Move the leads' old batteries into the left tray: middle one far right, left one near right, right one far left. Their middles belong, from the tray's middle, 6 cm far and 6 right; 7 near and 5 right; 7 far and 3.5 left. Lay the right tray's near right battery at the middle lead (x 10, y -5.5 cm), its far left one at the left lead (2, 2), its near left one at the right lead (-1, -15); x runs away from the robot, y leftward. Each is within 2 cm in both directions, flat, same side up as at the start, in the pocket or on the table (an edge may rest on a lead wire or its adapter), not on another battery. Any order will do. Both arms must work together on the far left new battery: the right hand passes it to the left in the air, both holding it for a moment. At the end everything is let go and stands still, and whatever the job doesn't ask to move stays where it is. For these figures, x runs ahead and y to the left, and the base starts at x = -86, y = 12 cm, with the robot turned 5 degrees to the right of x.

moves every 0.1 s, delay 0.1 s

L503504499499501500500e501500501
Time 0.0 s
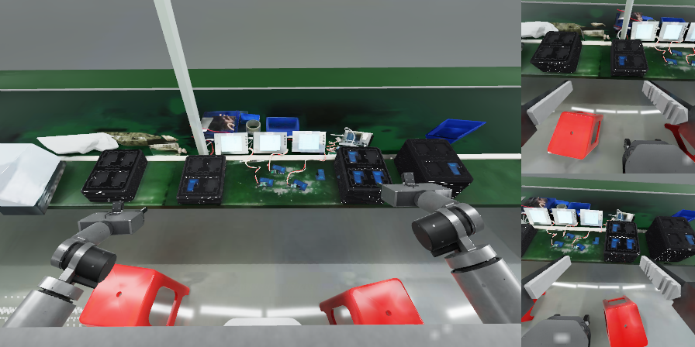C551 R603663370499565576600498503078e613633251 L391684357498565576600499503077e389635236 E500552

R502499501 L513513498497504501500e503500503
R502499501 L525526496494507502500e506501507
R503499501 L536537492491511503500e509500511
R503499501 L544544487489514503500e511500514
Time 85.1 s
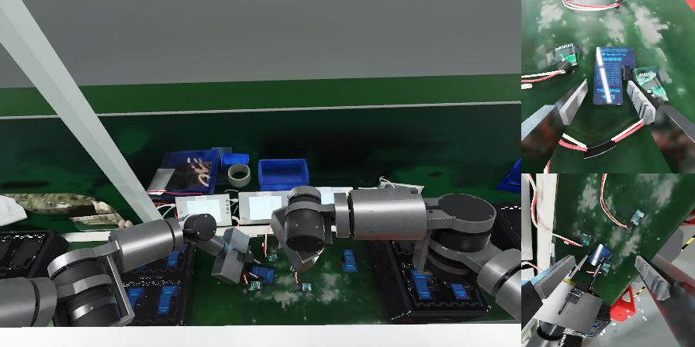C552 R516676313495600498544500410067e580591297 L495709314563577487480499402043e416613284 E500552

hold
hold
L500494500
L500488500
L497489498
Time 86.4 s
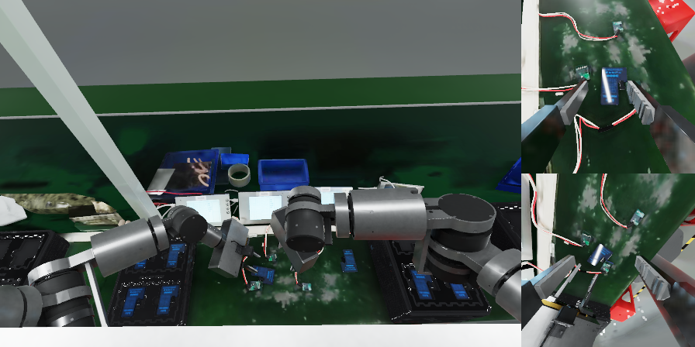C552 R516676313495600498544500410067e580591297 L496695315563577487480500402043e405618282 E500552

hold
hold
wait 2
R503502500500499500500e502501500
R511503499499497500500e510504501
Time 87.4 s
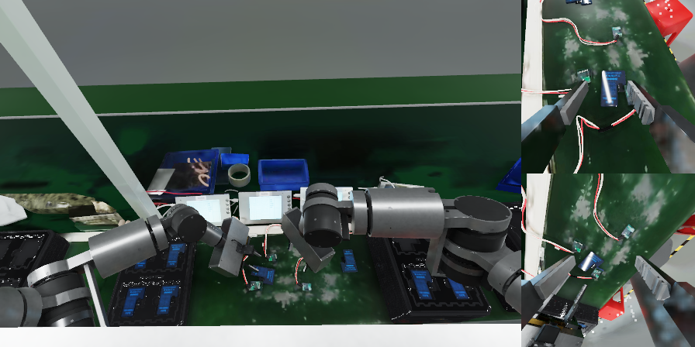C552 R527678313494600492554497416067e592594298 L496693315563576487480500402043e405619281 E500552

R557504496496486503500e556513493
R562502495497485504500e562511488
R567499494499485504500e564508482
R570495493501484503500e565505476
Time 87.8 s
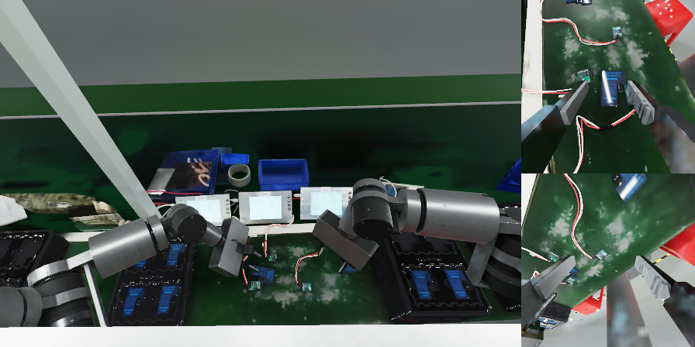C552 R551679311491599486573497432067e615598294 L496693315563576487480500402043e405619281 E500552

R572492491502484502500e563501471
R571489489503484501500e559497467
R569487487504484500500e554493465
R564485487504485499500e549489464
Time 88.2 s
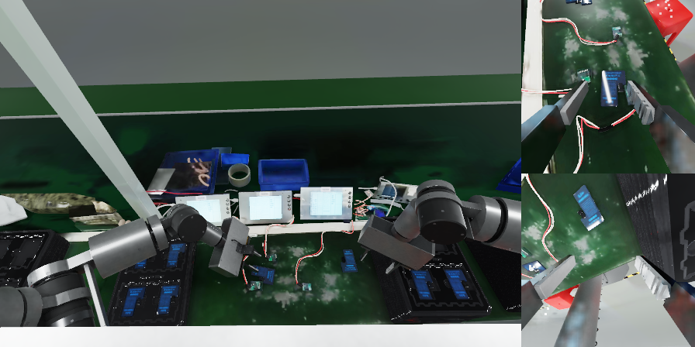C552 R580675307491599488588502453067e641598282 L496693315563576487480500402043e405619281 E500552

R558484487504487498500e541487466
R550484487504488497500e534487469
R541486488504490497500e526488474
R530489491503493497500e518490480
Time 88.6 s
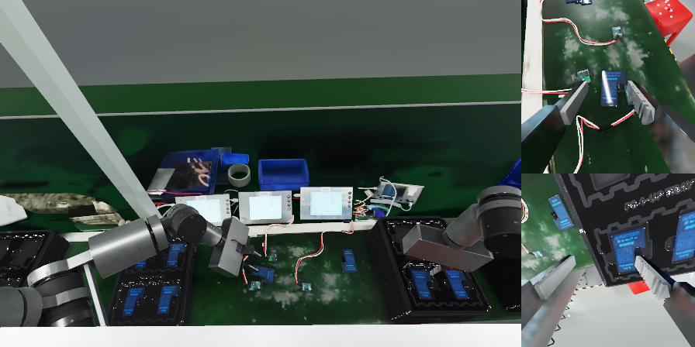C552 R603668301496600493596502473067e657593269 L496693315563576487480500402043e405619281 E500552

R517494495501496498500e510494489
R506498499e503498496
hold
hold
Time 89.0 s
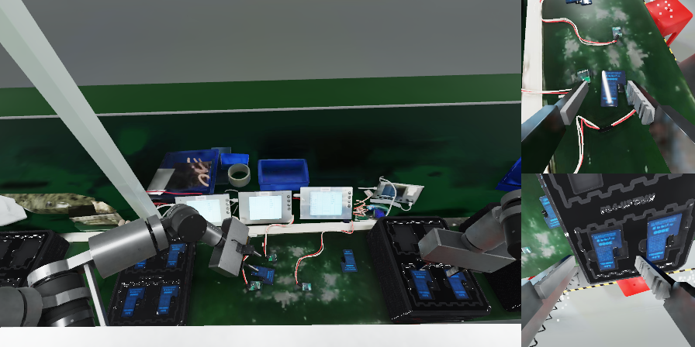C552 R609665300499600495598500478067e661591265 L496693315563576487480500402043e405619281 E500552

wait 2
R500514500500495500500e499503499
R501539499500485500500e496509497
R502543498500484500500e495511497
R501522498500493500500e498506498
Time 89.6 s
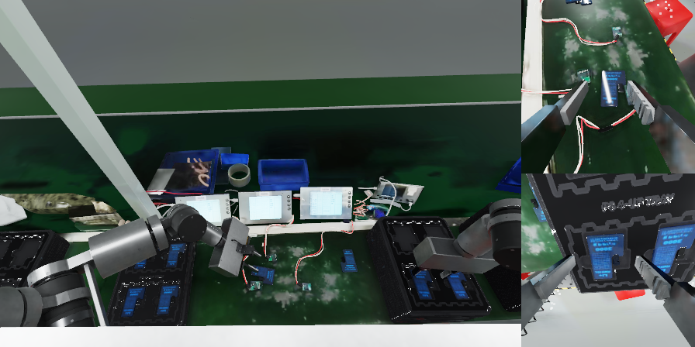C552 R610675299499600494600500491067e661592264 L496693315563576487480500402043e405619281 E500552

R500505500
hold
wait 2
R499503500e499501501
R499508501e499502502
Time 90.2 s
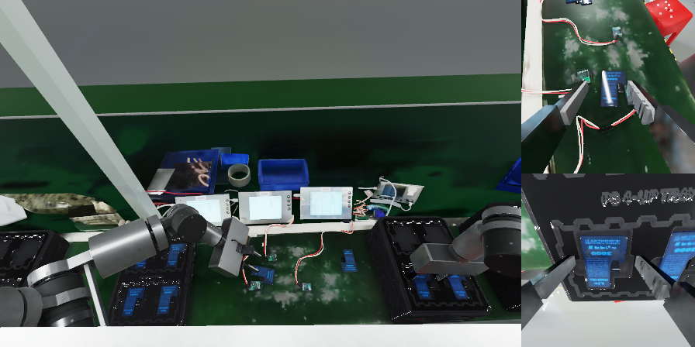C552 R610678299499600494600500495067e660594264 L496693315563576487480500402043e405619281 E500552

R500509501e499501502
R500504500e499501501
hold
hold
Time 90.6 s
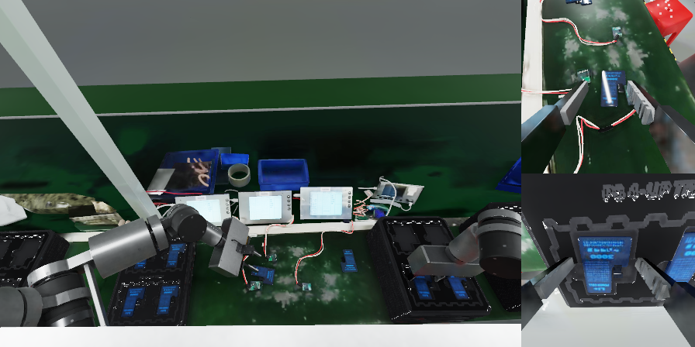C552 R610681299499600494600500495067e660594264 L496693315563576487480500402043e405619281 E500552

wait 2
R500501500
R500502500
R500502500500500500468
R500501500500500500468
R500501500500500500486
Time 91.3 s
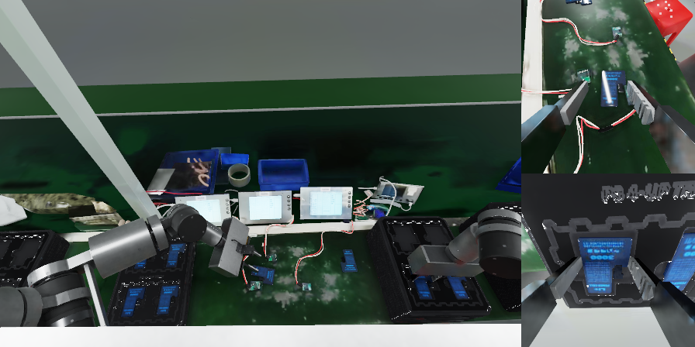C552 R610681299499600494600500495050e660594264 L496693315563576487480500402043e405619281 E500552

R500501500500500500486
R500500500500500500485
R500494500
R500489501
R500487501
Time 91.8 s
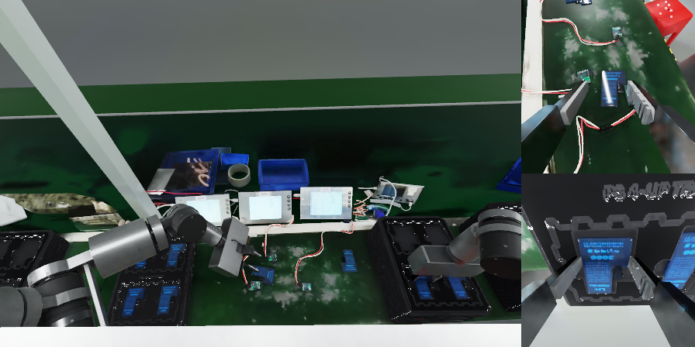C552 R610680299500600494600500495050e660594264 L496693315563576487480500402043e405619281 E500552

R500488500
R500494500
Re499504498
Re499505498
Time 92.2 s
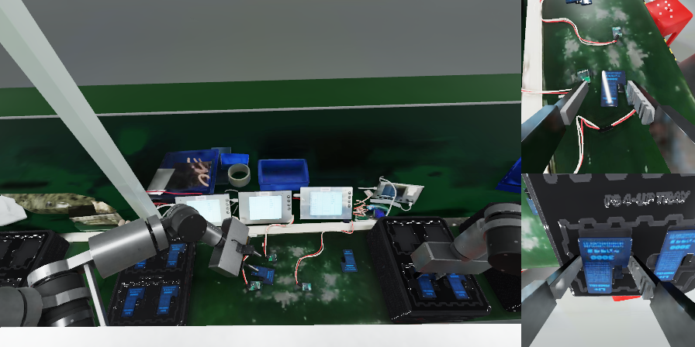C552 R610675299499600495600500495050e660593264 L496693315563576487480500402043e405619281 E500552

hold
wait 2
B501503505
B502506511
B503509516
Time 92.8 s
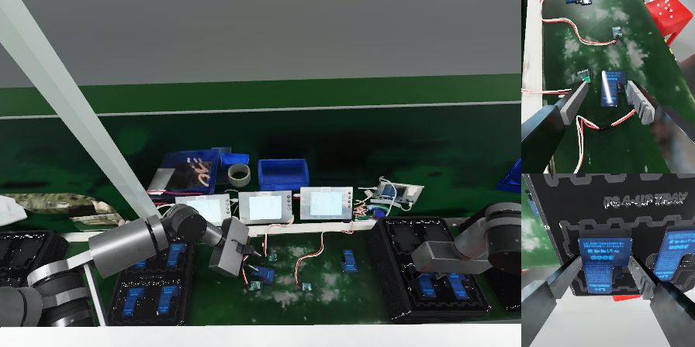C552 R609675299499600494600500495050e660593264 L496693315563576487480500402043e404619281 E500552

B504512519
B504513520
B505513521
B505513521
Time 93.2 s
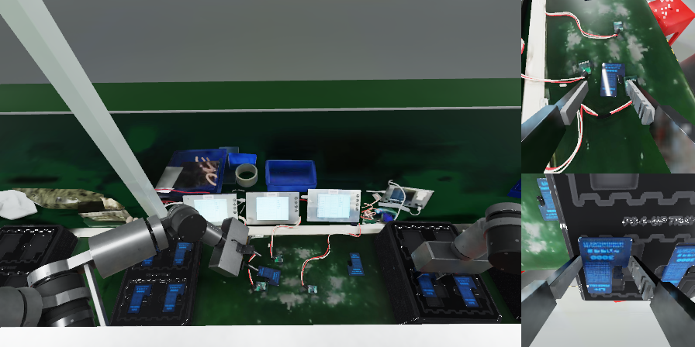C551 R610677302499600494600500496050e661595267 L497695316563576488482500402043e406620281 E500552

B505513521
B504513521
B503510515
B502507510
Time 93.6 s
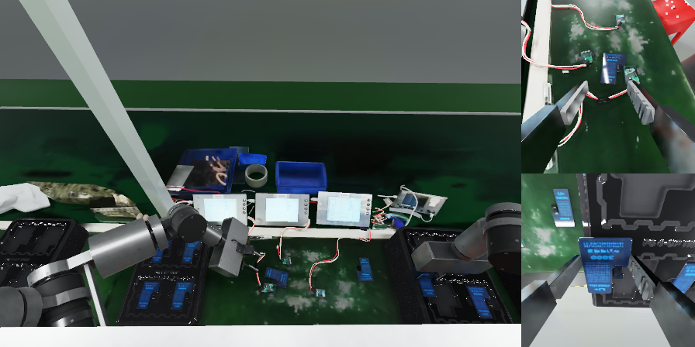C551 R609678301499600494600500495050e660596265 L495696316563576487481500402043e405621282 E500552

B502504505
hold
hold
hold
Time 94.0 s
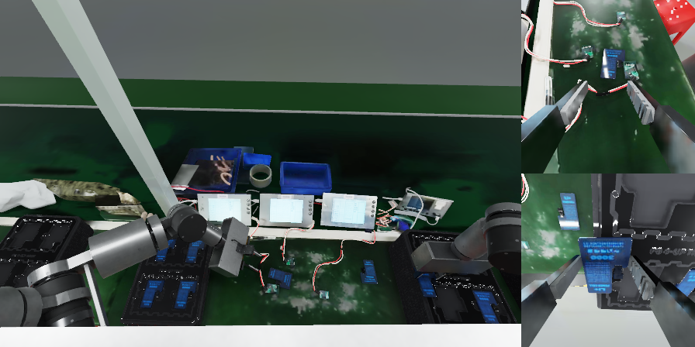C551 R611675300499600494600500495050e661593265 L497693315563576487481500402043e406618281 E500552

hold
R492495500e496502505
R478485500e490504514
R475483501e488503517
R488492501e494502509
R497498501
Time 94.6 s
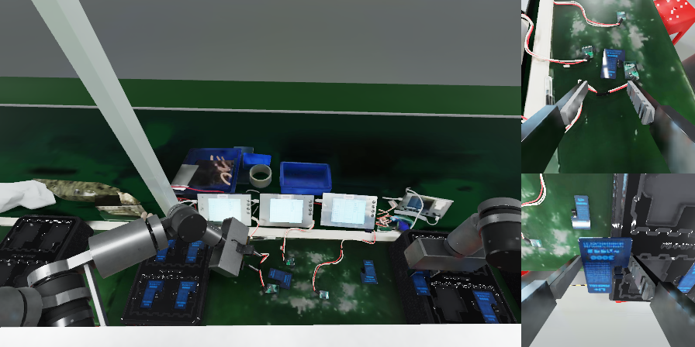C551 R604670300500600495600500495050e659594269 L497693315563576487481500402043e406618281 E500552

hold
hold
hold
R498502502501501500490e499502500
R493504509502505501490e494508501
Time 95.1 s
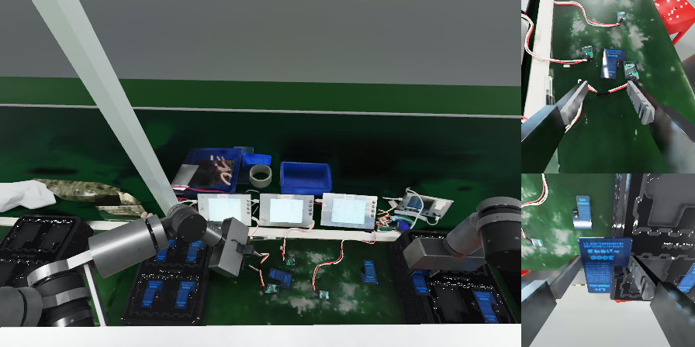C551 R604670300500600495600500495050e658595270 L497693315563576487481500402043e406618281 E500552

R485507518504510501490e487516503
R477509524506515502490e480522504
R471511528507520504490e474528502
R467514528507524505490e468532499
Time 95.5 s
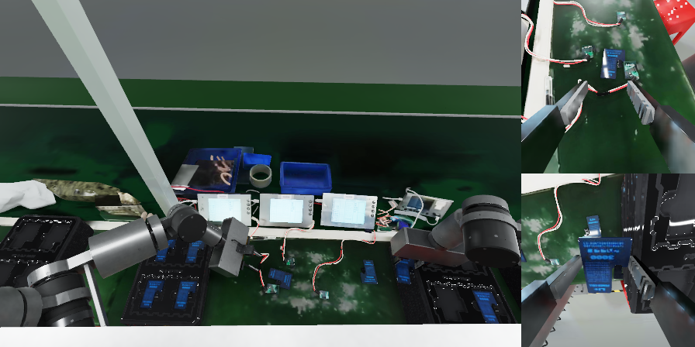C551 R596672309497600502597504476050e651601271 L497693315563576487481500402043e406618281 E500552

R464517526506528505490e462535496
R463519521504531506490e457536492
R464522514501533507490e453536487
R466525505499535506490e451533482
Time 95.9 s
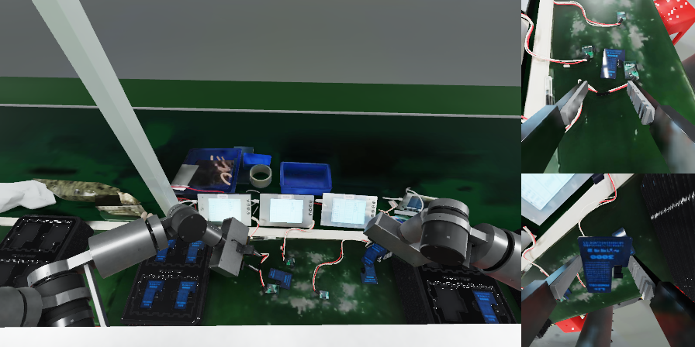C551 R582680320492599512576514437050e635615268 L497693315563576487481500402043e406618281 E500552

R468527495497536505490e450529478
R471529486495534504490e450525474
R474530478493532503490e452520473
R476528473492529502490e456514473
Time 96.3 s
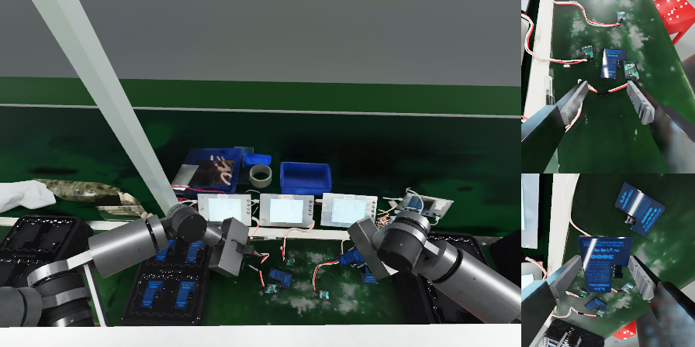C551 R570691317492599511532513406050e615627259 L497693315563576487481500402043e406618281 E500552

R479524471492525501490e462509476
R483520471492520500490e469506479
R487515476494514500490e476503484
R492508486497508500490e486502490
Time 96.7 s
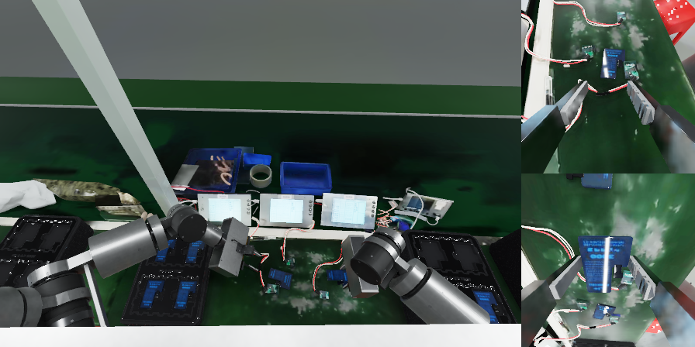C551 R563701306494600502498502400051e600630249 L497693315563576487481500402043e406618281 E500552

R497503495499503500490e495501497
hold
hold
hold
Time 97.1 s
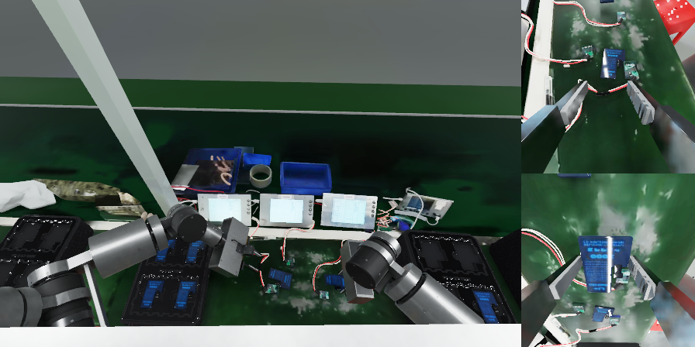C551 R561702303494600501493500400051e597631247 L497693315563576487481500402043e406618281 E500552

hold
R499505499
R499510499
R499511499
R499509499500499500490e508500505
R499508499e510500506
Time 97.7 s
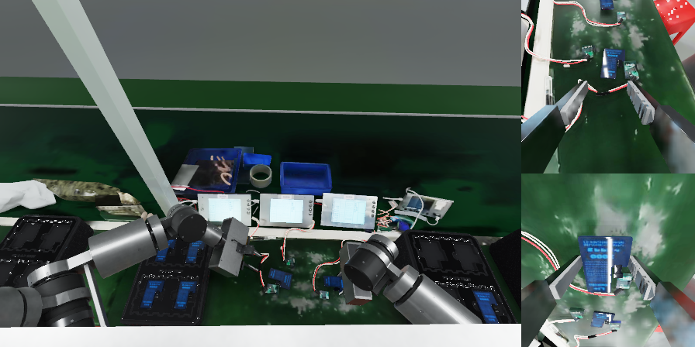C551 R561706303494600501493500400051e598631247 L497693315563576487481500402043e406618281 E500552

R501506500
R500505500
R500506500
R499506500
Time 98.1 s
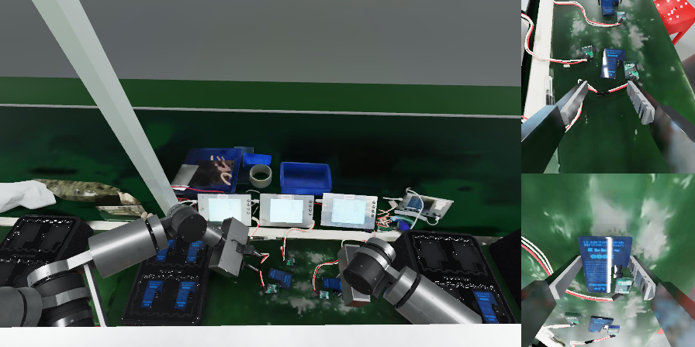C551 R561708302494600501494500400051e600631248 L497693315563576487481500402043e406618281 E500552

R499503500500499500516e506500504
R500501500500500500516e506500504
R501500501500500500506
hold
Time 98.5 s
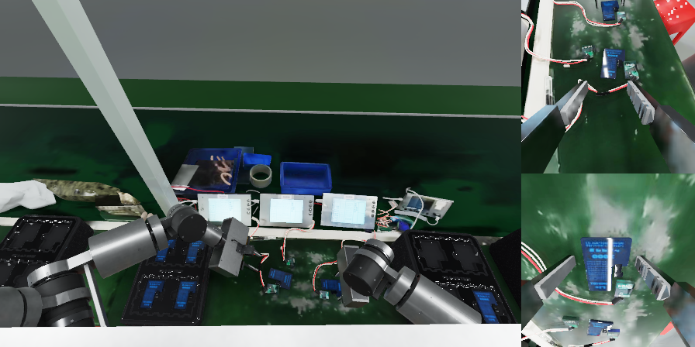C551 R561709302494600500494500400066e601630249 L497693315563576487481500402043e406618281 E500552

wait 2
R500494500
R500488500
R500487500
R500489500
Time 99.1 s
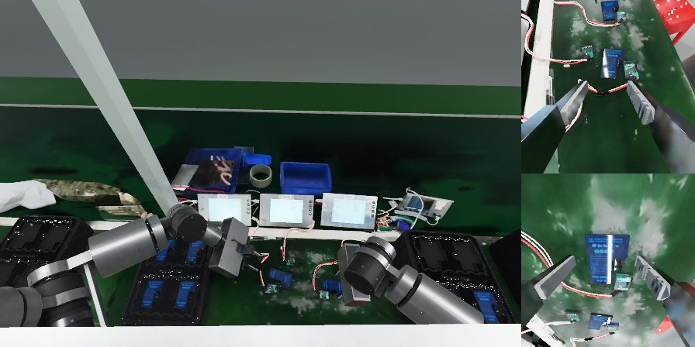C551 R560706302494600501494500400066e601630249 L497693315563576487481500402043e406618281 E500552

R500495500
Re505500503
Re505500503
hold
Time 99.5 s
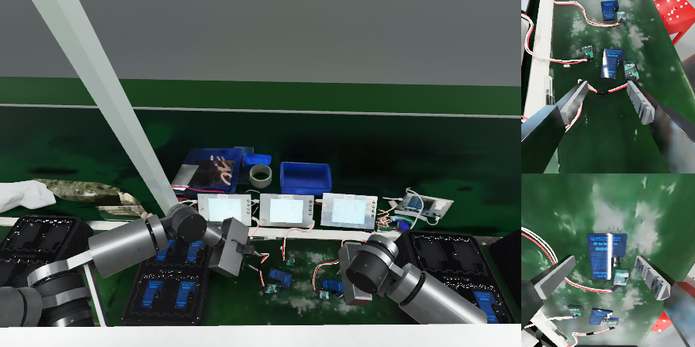C551 R560704302494600500494500400066e602630250 L497693315563576487481500402043e406618281 E500552

hold
hold
R503497500500498500500e504500501
R511488501499493501500e513499504
R521476502498487503500e524498509
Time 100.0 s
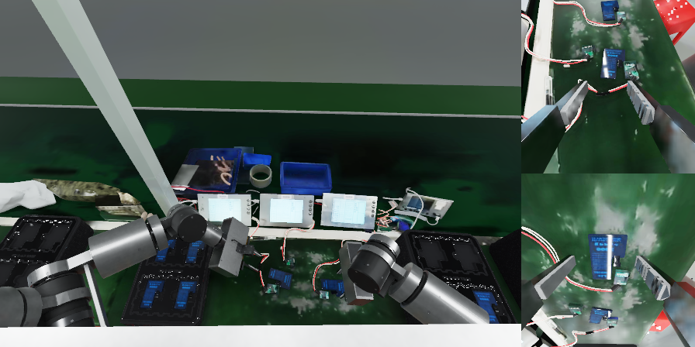C551 R561702303493600500497500400066e604630251 L497693315563576487481500402043e406618281 E500552

R528465501498481504500e533495512
R533457498498476504500e539492513
R536453495499472504500e541489513
R536453491500471503500e539488511
